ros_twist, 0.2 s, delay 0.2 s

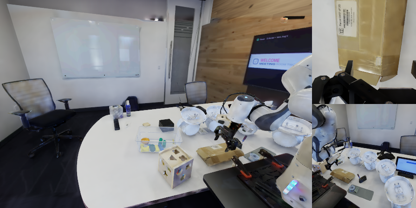R 349 38 147, 21 0 -98, -98 0 -21, 88. Camera -150 634 655, 89 -29 -35, -29 -96 3

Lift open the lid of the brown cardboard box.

twist: {linear: {x: -0.013, y: 0.000, z: -0.143}, angular: {x: -0.01, y: -0.44, z: 0.01}}
gripper: {position: 0.088}
